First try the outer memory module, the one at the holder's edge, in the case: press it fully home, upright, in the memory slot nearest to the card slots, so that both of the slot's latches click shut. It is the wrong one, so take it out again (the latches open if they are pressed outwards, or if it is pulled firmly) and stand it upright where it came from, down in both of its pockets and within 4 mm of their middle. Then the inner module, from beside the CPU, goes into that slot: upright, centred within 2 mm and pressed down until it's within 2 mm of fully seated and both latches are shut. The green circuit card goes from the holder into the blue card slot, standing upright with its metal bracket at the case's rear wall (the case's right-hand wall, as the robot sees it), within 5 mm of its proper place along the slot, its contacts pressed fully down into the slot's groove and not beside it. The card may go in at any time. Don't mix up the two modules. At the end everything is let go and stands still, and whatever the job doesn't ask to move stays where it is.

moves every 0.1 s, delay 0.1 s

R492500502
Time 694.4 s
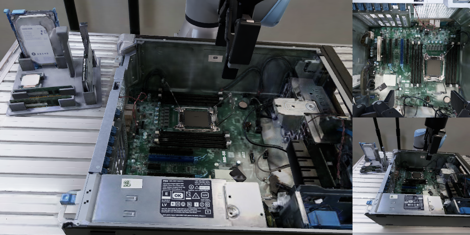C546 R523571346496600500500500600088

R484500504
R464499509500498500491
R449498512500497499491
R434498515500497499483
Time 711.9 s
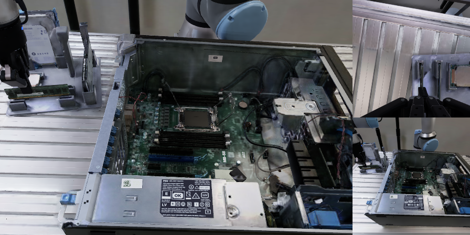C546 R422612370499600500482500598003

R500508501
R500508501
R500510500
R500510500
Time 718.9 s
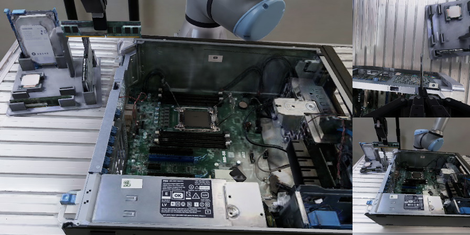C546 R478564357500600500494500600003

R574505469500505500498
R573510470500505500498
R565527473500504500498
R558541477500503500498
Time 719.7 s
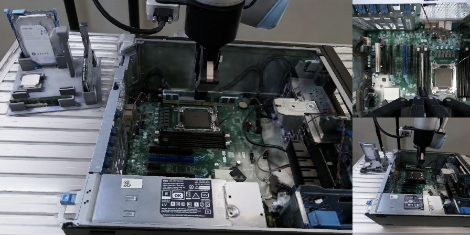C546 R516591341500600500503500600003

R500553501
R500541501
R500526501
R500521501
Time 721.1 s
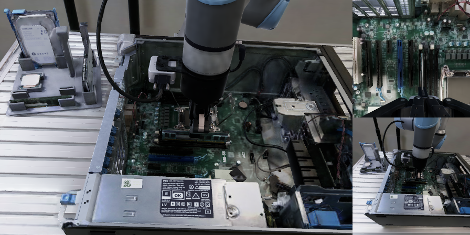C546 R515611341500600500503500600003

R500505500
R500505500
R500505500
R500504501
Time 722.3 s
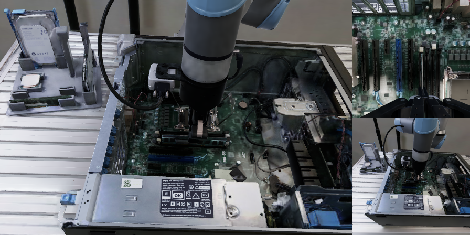C546 R515615341500600500503500600002

hold
hold
R500500501500499500514
R500500501500499500509
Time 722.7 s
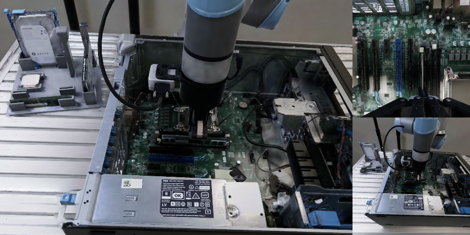C546 R515615341500600500503500600003

R500500501500500500509
hold
hold
hold
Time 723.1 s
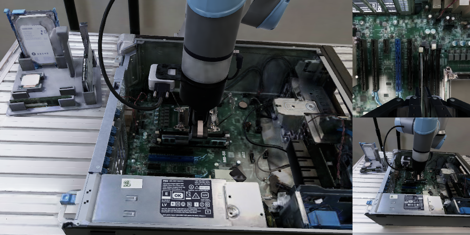C546 R515615341500600500503500600011

hold
R500493500
R500485500
R500473499
R500467499
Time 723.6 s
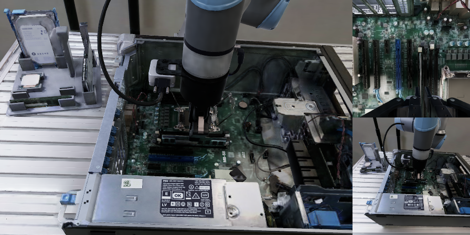C546 R515610341500600500503500600011

R500450499
R500438499
R494427502500503500506
R489427506500506501506
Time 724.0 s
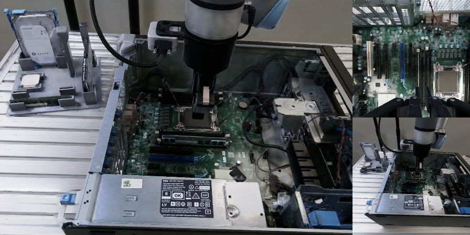C546 R515590342500600500503500600012

R474433516501516502509
R463442524502523503500
R448462533503532503508
R442476536503536503505
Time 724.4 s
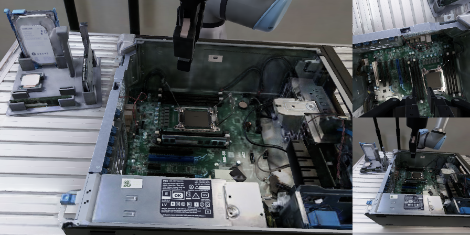C546 R503568350498600503529498596021

R439491539503538503508
R439495539503538504500
R439499540504538504507
R439500540504538504500
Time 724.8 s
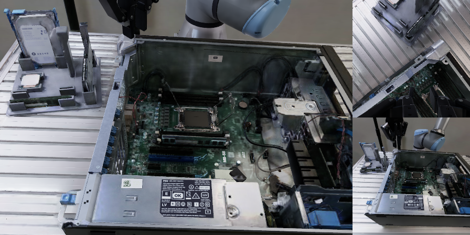C546 R480566364496600509571497570029

R440505540504537503507
R441509540503536503500
R450523537503531503506
R457534533502526503500
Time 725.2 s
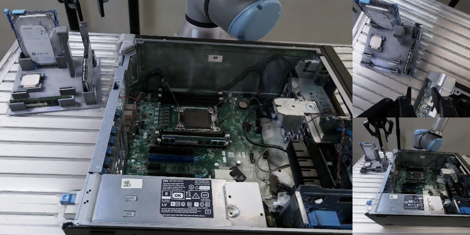C546 R459569379498599515595498531036

R473548525502517502500
R482552520501511501500
R493551513501504500500
R496547510
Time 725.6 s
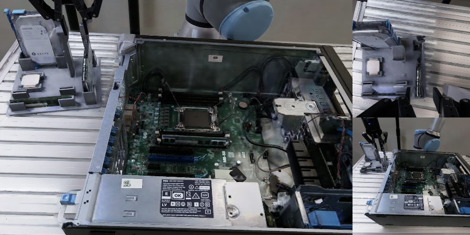C546 R451587387499599517599499515039

R499534506
R500523504
R500509502
R500504500
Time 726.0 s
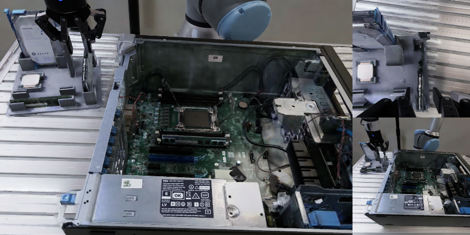C546 R451597389499598517599499515039

hold
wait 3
R500506501
R500513502
R501523505500500501500
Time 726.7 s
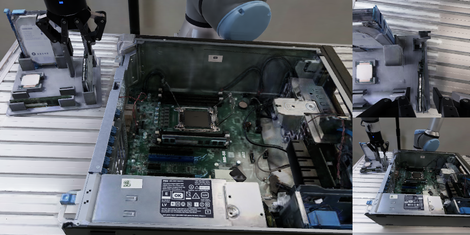C546 R451599389499598517599499515039

R501527506
R501526506
R500522504
R500516503500500500491
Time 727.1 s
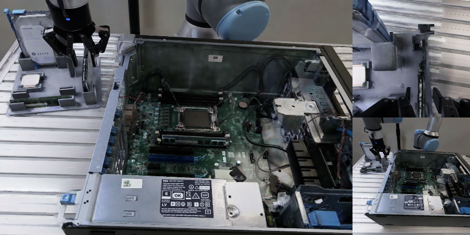C546 R451608391498598517599500515039

R500513502500500500491
R500507502500500500462
R500503501500500500470
R500500501500500500472
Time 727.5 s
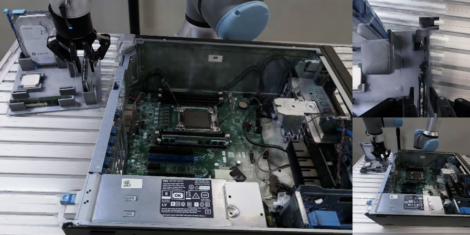C546 R451611391497598517599500515013

R500500501500500500487
R500500501500500500487
R500499501500500500487
R501496500
R501492500
R500487500
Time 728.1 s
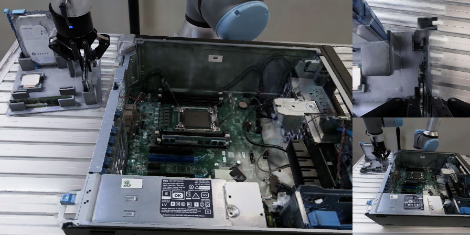C546 R451610391498598517599500515013

R499483499
R499480499
R499479499
R500479500
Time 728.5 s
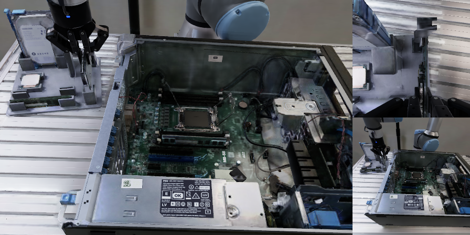C546 R451603391498598517599500515013

R500481500
R499488500
R499495499
hold
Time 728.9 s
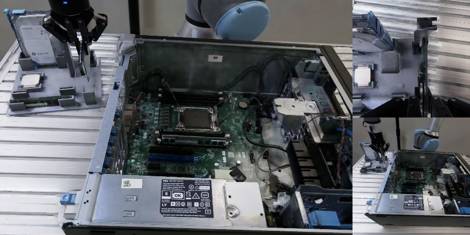C546 R451599391497598517599500515013

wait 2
R500491500
R500483500
R499461500
R499446500
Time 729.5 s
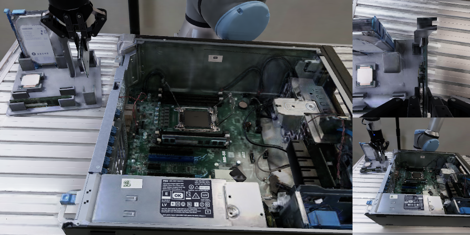C546 R451593391498598517599500515013

R500429498500499500490
R502426498
R513432486499491499490
R524442476498484499490
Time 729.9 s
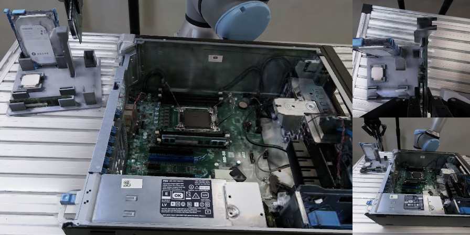C546 R452567390498598517598499517013

R540464458497473497490
R547480451497468497490
R554495444497464496490
R554498444496464497490
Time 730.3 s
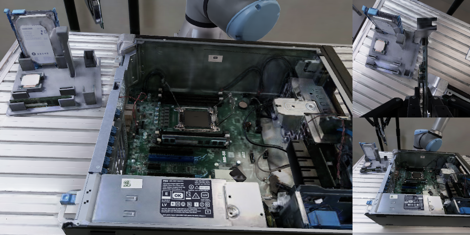C546 R468557373496599512585497553013

R554500444496464497490
R554500444496463497490
R554499444497463496490
R554500443497464496490
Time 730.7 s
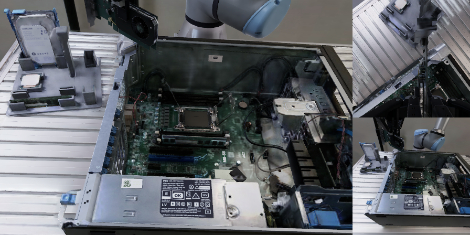C546 R488557352496600506551497586013

R552507445497465497490
R550514447497466497490
R537534461498474497490
R526549471498482498490
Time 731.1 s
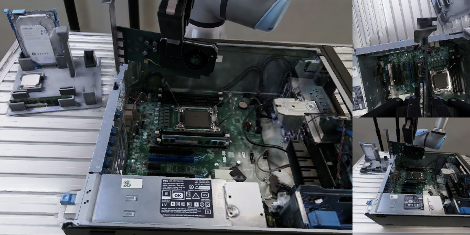C546 R506562333499600501511499599013

R511564488499492499490
R504566494499496500490
R498561501
R498555500
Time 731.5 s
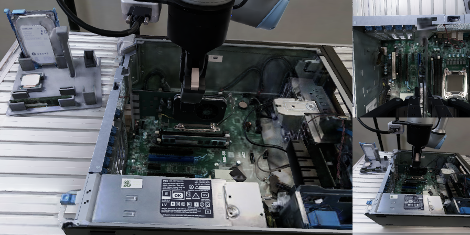C546 R508585330499600499503501600013

R498542501
R499534500
R500522500
R500519500
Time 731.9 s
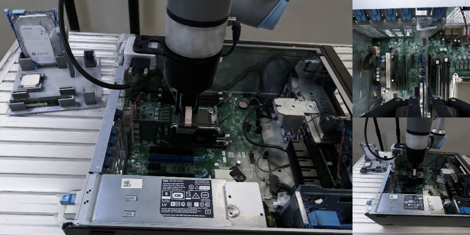C546 R508599330499600499503501600013

R500510501
R500505501
hold
hold
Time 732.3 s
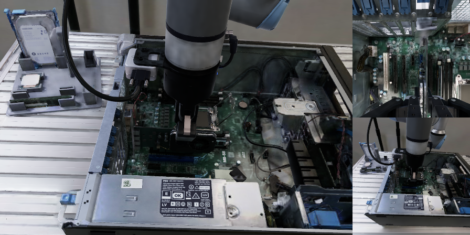C546 R508601330499600500503501600013

R495501501
R491502501501499500490
R488503500
R488504500
R491505500
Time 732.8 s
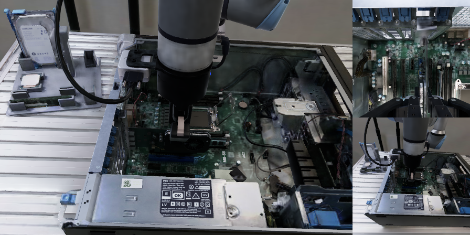C546 R504602331499600500503500600013

R496506500
R500506500
R500506500
R500505500
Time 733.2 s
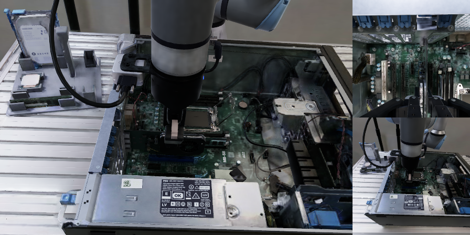C546 R503604330499600500503500600013

R500505500
R500504500
R500504500
R500504500
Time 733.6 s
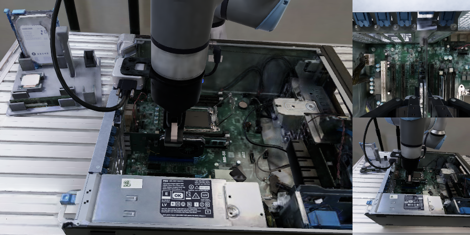C546 R503605330499600500503500600013

R500504500
R500504501
R501504501
R501504501
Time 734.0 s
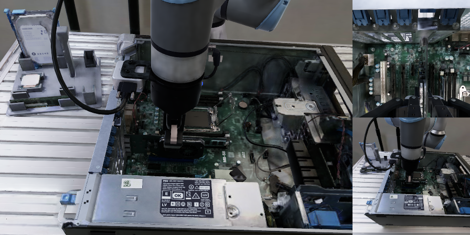C546 R503606330499600500503500600013

R500504501
R500503500
hold
hold
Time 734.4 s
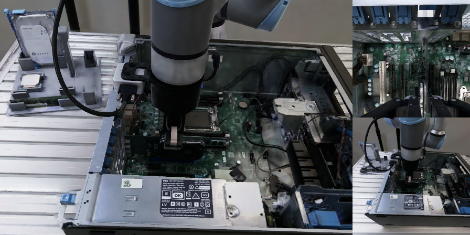C546 R503607330499600500503500600013

hold
hold
R500500500500500500514
R500500500500500500512
R500500500500500500512
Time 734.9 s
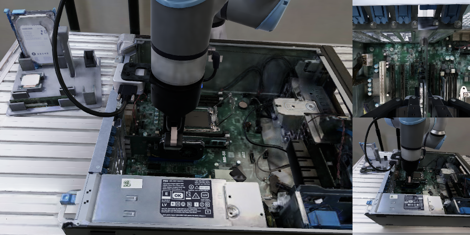C546 R503607330499600500503500600022

hold
R500493500
R500487500
R502472500500500500512
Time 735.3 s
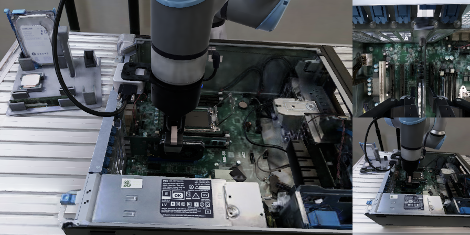C546 R503605330499600501503500600025

R505464500500500500512
R510452499500500500538
R513448499499500499527
R513450499499500499540
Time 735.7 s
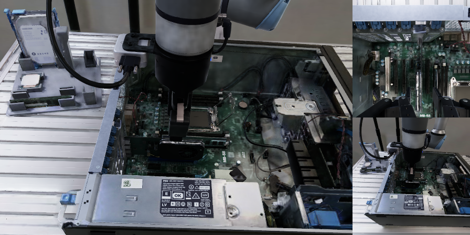C546 R506590330500600501503499600051

R511458499499500499531
R508472499500500500525
R505481499500500500513
R503491500500500500505
